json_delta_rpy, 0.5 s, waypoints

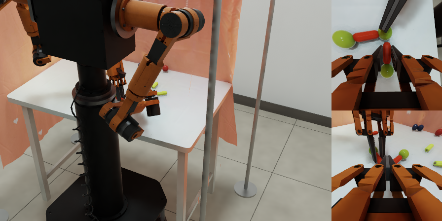R 322 60 50, 53 68 -51, 79 -61 0, 0. L 326 108 29, -25 -33 -91, -97 15 21, 17. Camera -1054 -867 1056, 74 39 -55, 47 -88 0

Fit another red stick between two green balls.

{"right": {"position": {"x": -0.6, "y": -0.9, "z": -1.8}, "rotation": {"roll": -0.9, "pitch": 0.3, "yaw": 0.2}}, "left": {"position": {"x": 3.2, "y": 0.4, "z": -0.6}, "rotation": {"roll": -0.1, "pitch": 0.3, "yaw": 0.2}, "grip": 0.17}}
